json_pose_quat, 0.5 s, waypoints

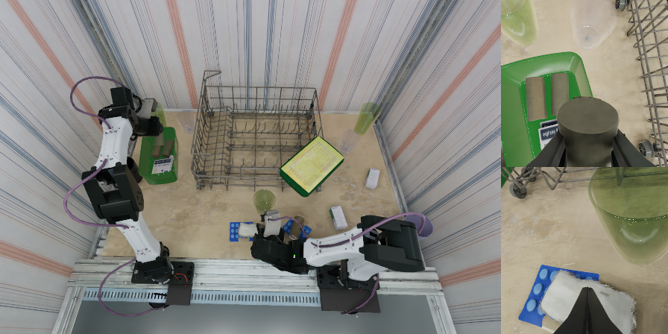R 149 -9 73, 74 41 -53, 29 -91 -30, 0. L 464 369 210, 55 -18 -81, -10 -98 15, 29. Camera -165 10 952, 54 1 -84, 2 -100 0
{"right": {"position": [0.149, -0.009, 0.073], "rotation": [0.202, -0.874, -0.062, -0.439], "gripper": 0.000}, "left": {"position": [0.464, 0.369, 0.210], "rotation": [0.086, 0.952, -0.025, 0.294], "gripper": 0.029}}

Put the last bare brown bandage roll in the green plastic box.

{"right": {"position": [0.149, -0.011, 0.068], "rotation": [0.188, -0.875, -0.065, -0.441]}, "left": {"position": [0.502, 0.397, 0.182], "rotation": [0.017, 0.972, 0.050, 0.229], "gripper": 0.023}}
